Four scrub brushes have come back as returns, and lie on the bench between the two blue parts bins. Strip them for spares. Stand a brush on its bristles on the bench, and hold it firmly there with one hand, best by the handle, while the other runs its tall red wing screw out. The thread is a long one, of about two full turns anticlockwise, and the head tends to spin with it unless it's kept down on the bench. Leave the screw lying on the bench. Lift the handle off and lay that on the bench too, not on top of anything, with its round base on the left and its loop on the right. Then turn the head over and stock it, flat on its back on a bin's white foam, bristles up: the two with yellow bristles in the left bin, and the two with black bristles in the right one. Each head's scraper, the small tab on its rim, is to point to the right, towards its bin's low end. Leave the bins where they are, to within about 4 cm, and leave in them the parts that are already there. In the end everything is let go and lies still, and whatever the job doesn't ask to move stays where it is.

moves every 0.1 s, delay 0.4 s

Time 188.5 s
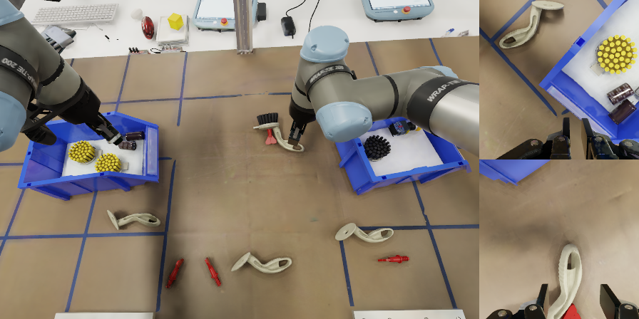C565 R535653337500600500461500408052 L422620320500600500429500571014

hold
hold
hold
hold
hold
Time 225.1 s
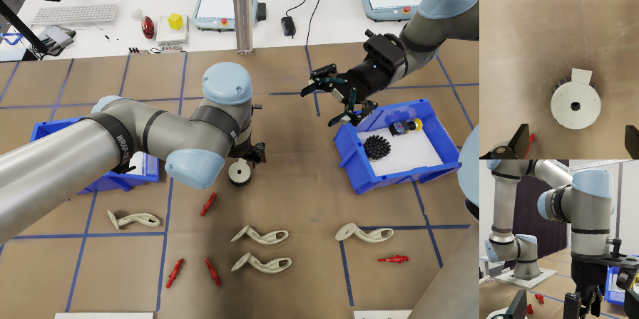C565 R534604325414500449449500586090 L492650314498600498599501487089

hold
hold
hold
hold
hold
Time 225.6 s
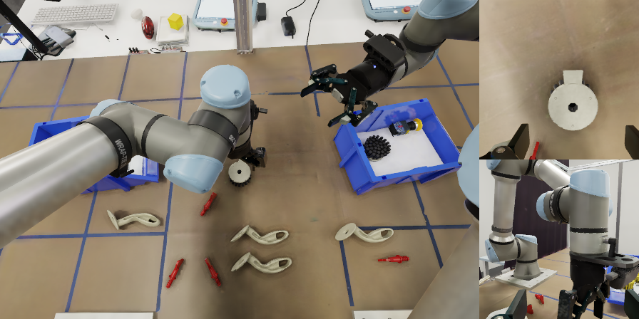C565 R534604325414500449449501586090 L492649314500600500597500474089

hold
hold
L501505500
R499499500 L501509500
L501524500
R499499501 L501539499
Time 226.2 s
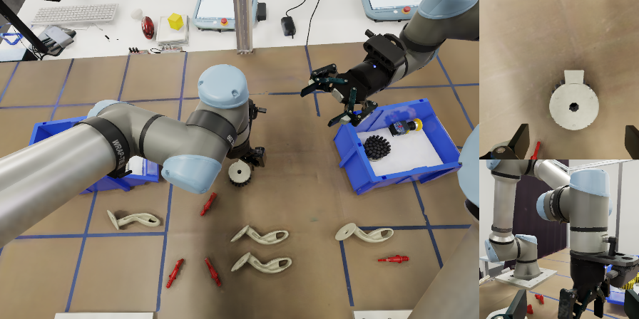C565 R533604325414500449449500586090 L492649314500600500597500474089

L500546499
L500549499
L500542499
L500534499
L500525499
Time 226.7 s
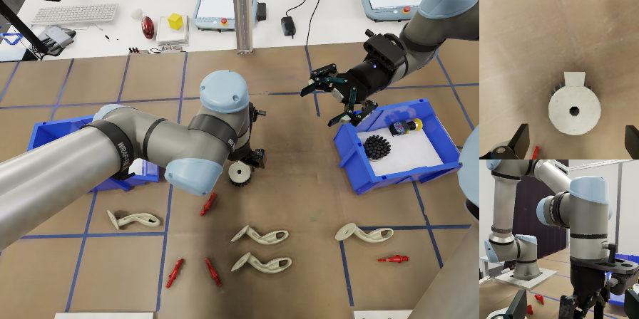C565 R533604325414500449449501586090 L492653314500600500597500475089

L500517500
L500511500500501501460
L500507500500501501460
L500505499500501501460
L500503499
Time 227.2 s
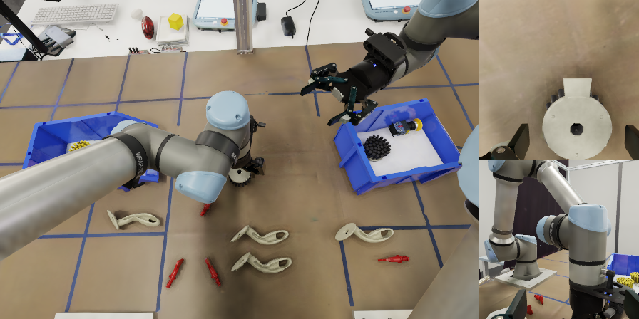C565 R533603325414500449449500586090 L492664314500600500597500475089

L500503499499501500460
L500502499499500500460
L500502499499500500460
L500502499499500500460
L500502499
